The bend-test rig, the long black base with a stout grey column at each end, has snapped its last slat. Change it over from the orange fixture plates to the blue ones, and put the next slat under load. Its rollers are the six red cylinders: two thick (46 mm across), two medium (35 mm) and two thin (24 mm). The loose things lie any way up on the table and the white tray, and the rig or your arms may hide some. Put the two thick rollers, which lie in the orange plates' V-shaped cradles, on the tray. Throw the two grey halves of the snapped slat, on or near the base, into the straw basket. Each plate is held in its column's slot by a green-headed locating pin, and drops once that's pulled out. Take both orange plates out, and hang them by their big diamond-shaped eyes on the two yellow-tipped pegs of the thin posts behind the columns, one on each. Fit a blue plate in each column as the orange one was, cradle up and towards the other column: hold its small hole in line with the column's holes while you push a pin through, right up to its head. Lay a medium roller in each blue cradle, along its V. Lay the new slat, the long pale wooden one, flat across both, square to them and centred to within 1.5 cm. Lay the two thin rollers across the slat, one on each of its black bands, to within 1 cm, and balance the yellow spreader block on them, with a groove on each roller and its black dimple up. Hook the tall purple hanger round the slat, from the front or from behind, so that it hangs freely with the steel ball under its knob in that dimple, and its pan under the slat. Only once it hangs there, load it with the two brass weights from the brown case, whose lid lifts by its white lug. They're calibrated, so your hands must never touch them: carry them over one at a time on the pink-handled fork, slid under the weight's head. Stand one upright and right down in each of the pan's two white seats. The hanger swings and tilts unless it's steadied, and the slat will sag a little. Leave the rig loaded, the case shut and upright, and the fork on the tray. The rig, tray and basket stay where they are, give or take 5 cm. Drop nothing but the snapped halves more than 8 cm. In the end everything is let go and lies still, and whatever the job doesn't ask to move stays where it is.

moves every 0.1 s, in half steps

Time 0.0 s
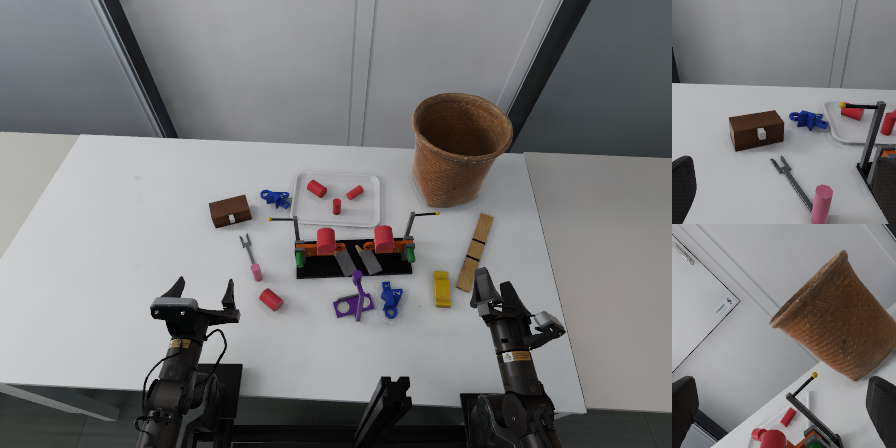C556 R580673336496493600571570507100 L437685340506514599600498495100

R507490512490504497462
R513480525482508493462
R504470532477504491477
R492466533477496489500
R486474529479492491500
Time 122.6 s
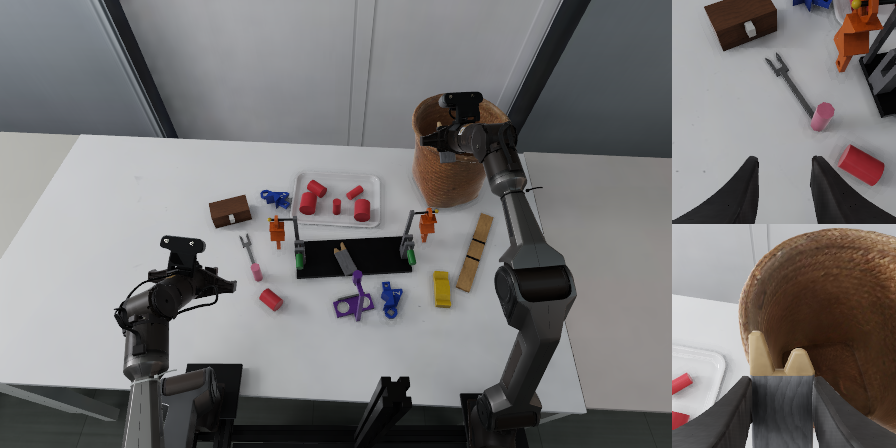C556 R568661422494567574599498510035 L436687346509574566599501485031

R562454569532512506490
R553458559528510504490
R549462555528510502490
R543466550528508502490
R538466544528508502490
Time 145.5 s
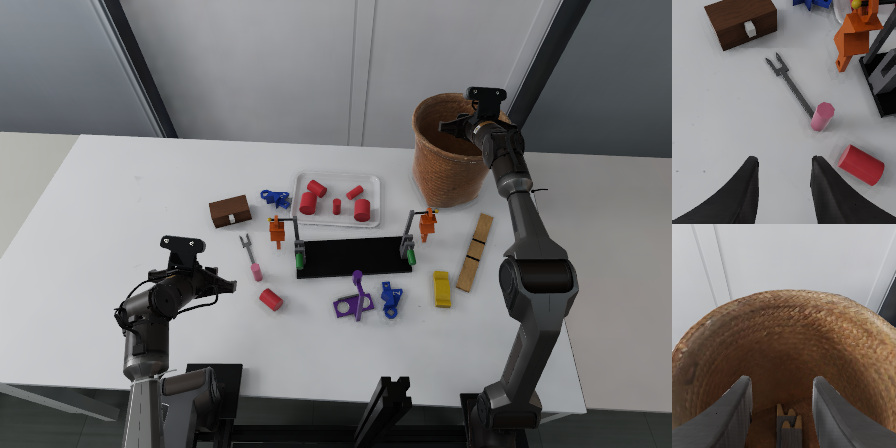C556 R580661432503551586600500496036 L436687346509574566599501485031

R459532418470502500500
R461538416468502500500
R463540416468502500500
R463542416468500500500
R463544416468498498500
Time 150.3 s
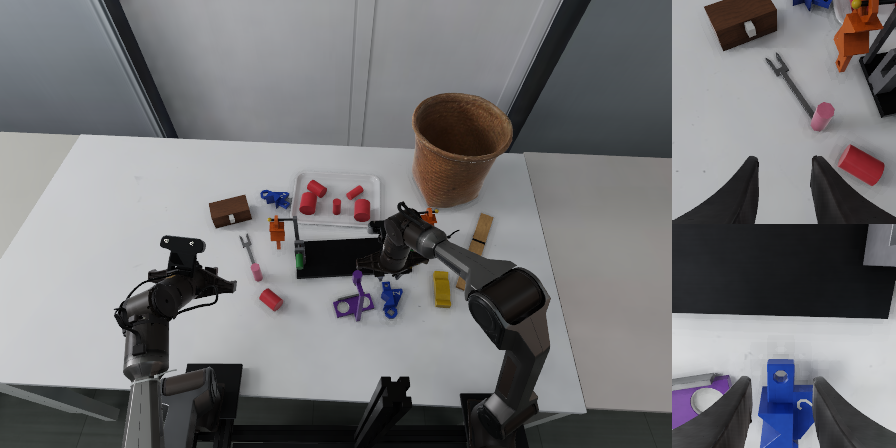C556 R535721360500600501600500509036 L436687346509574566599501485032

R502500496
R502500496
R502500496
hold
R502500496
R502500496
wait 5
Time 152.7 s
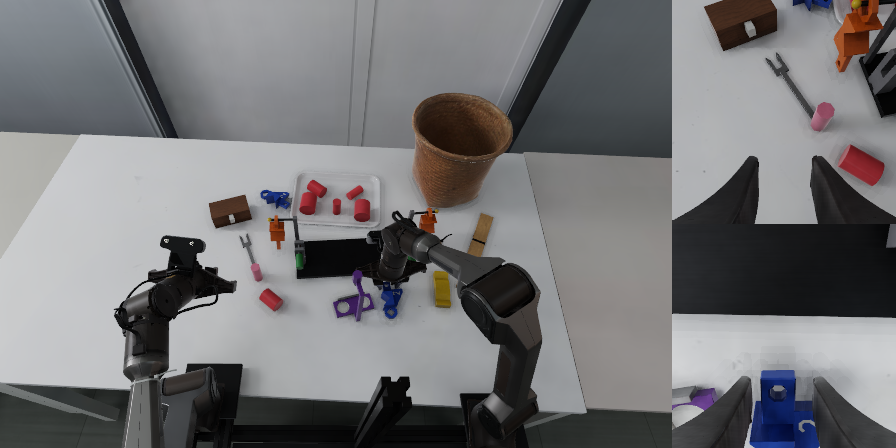C556 R536730358501600498600499509036 L436687346509574566599501485032

R496510504
R496506504
R496502504502500502464
R498502504502500502464
R498502504502500502480
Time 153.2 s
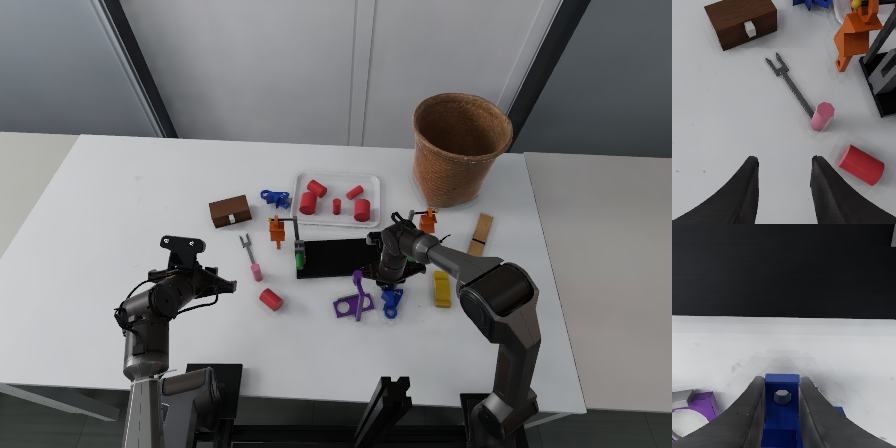C556 R536730358501600498600499509020 L436687346509574566599501485032

R498502504502500502481
R498502504502500502481
R498502504
R498502504
R498502504
R498502504
R498502504
R498500504
R498502504
R498502504
R498502504
R498476504 L519498511500506494492
R498452502 L537496520497510488492
R493428514504506508490 L556490533497514480500
R490408529509512516490 L568484542497516474500
R490412533509514516490 L562482541499514474500
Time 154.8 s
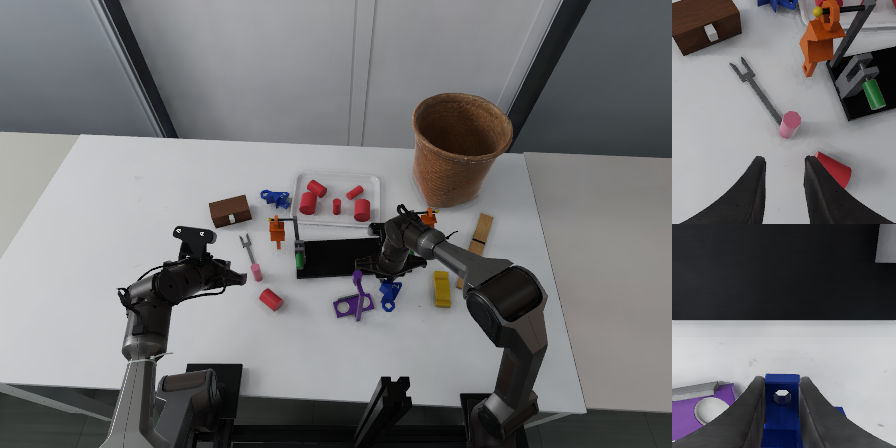C556 R534722361496600502600504505020 L445687350522576562597490477024

R486416539509516520490 L566482542499516474500
R482416543511516523490 L573482544498518472500
R484426539509516522490 L564484539499516476500
R478424539511516523490 L566482540499516474500
R474422541512516527490 L572484542497518474500
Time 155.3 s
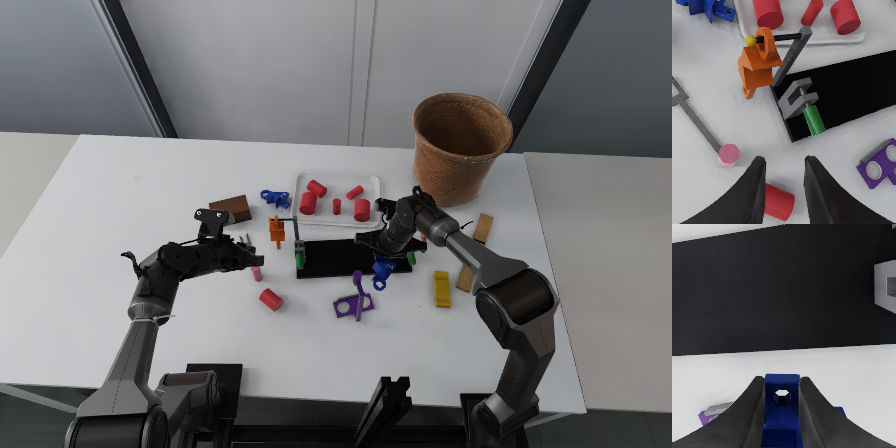C556 R530711370481598510598519494020 L458686358542573554590471468024

R476428537511514525490 L566482538499516476500
R472426540512514527490 L568482538499518474500
R466424544514514529490 L572482540496520472500
R470430542513514525490 L566484532497518476500
R464428546514516529490 L572482530497520474500
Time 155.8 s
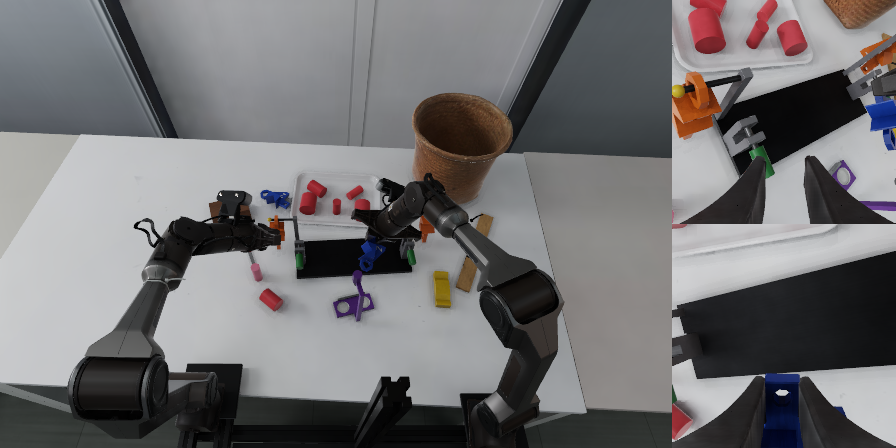C556 R524701377466592518592537485020 L471683367559565547580456460024

R459426550516518533490 L578482532494522472500
R468440538513514525490 L557484521497516478500
R466444540514516527490 L553484519497516480500
R464444542514518529490 L555484519497516480500
R472450536511514525490 L545486514497514484500
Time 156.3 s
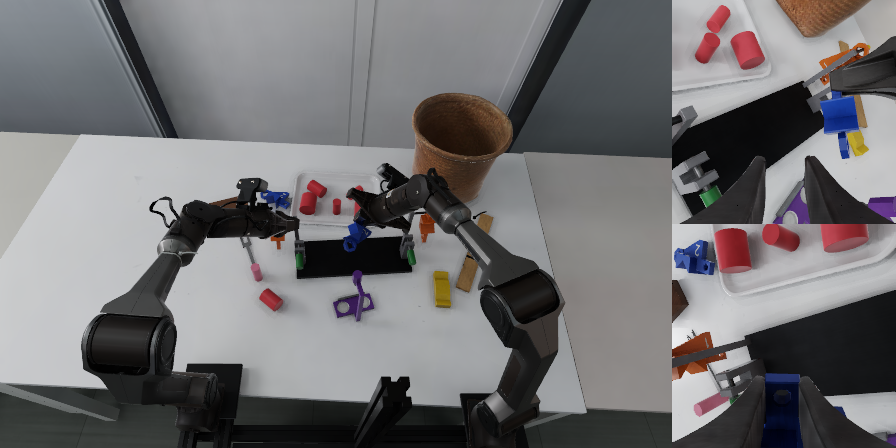C556 R517692384452583529581555478020 L481682373572558539569444455024

R472450536513514525490 L541486510499512486500
R472454534513514523490 L538486508499512486500
R476460529511514519490 L534488506499510488500
R477464523509512518490 L528488504499510490500
R477470519509510516490 L524488503499508490500
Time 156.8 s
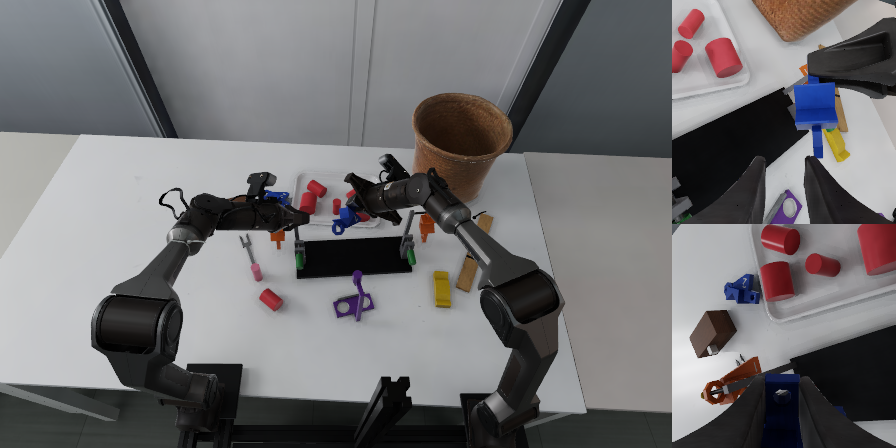C556 R512687391445574540570566474020 L486681376577553535563439453024

R479472517509510514490 L522488501500508492500
R485478511507506510490 L518490497500508494500
R486482507505506510490 L514490495500506496500
R486482507505504510490 L512492493502504496500
R484480509505506510490 L510492493
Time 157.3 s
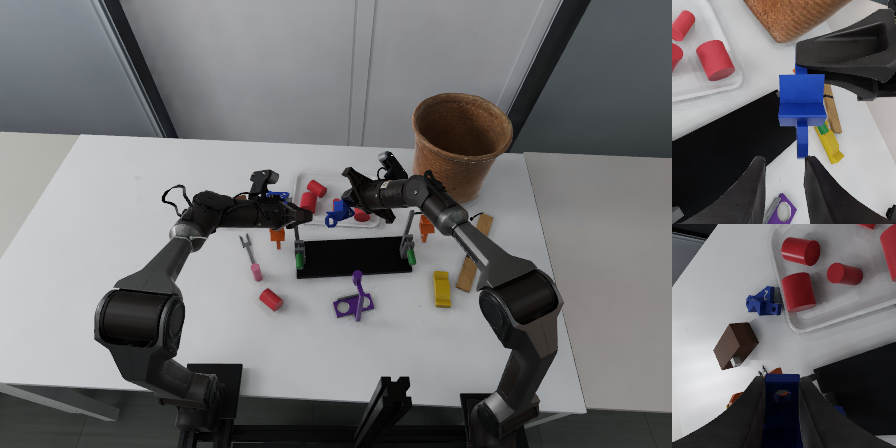C556 R510685393443568546563572472020 L488681377579552533561438452024

R488482507504504508490 L510494493
R488484507504504506490 L508494494
R488484505504504506490 L508496494
R490486503504502506490 L508496492
R492488500 L508496492
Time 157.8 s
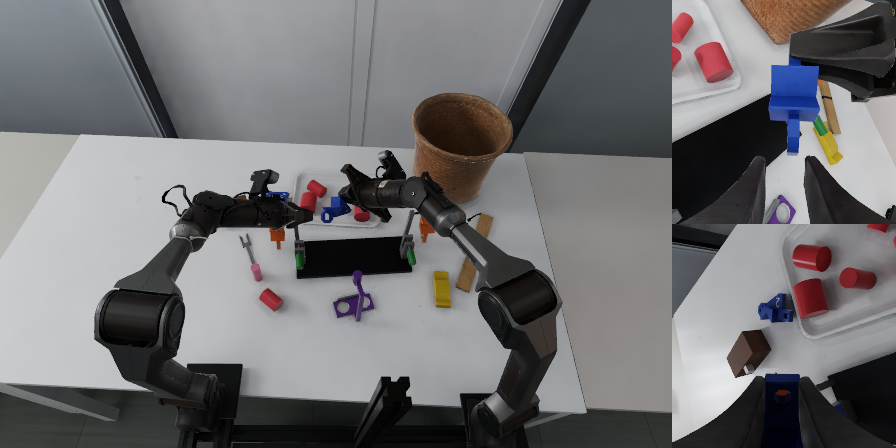C556 R508684395442565549559575471020 L488680377579551533561438451024

R494488500 L508496494
R496488498 L508496492
R496488498 L508496494
R496488498 L508496494
R496488498 L508496492
R496488498 L506496494
R496488498 L506496494
R496488498 L506496494
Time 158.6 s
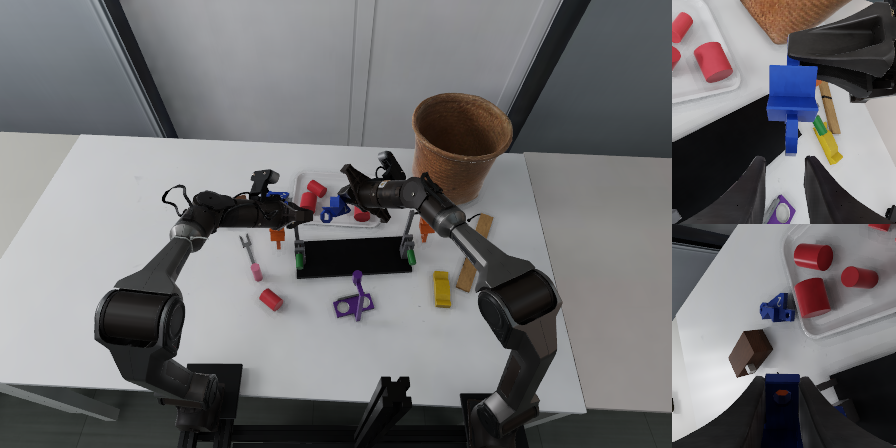C556 R508684395442565549559575471020 L488680377579551533561438451024

R498488500 L506496494
R498490500 L508496494
R498490500 L506496494
R498490500 L506498494
R498490500 L504498494
R498490500 L504498494
R498490500 L504498494
R498490500 L504498494
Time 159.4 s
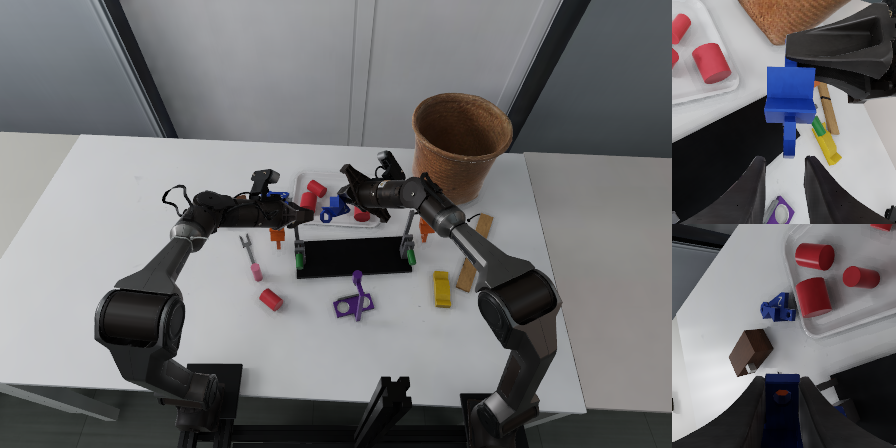C556 R508683395441565549559575471020 L489680377579551533561437451024

R500492500 L504498494
R500494500 L504498494
R500494500 L502500496
R500494500 L502498496
R500494500
R500494500
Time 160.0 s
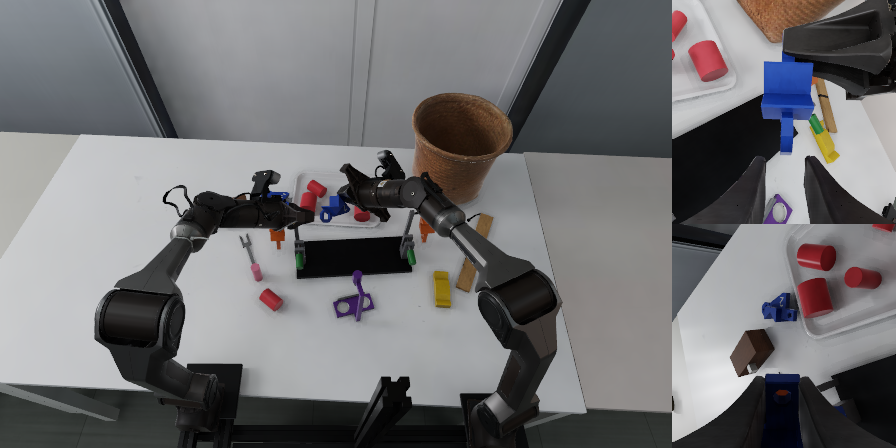C556 R508683395441564549559576472020 L489680376580551532560437451024

R500496498
hold
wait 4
L514508507500502500500
L525514513500504502500
L525516517
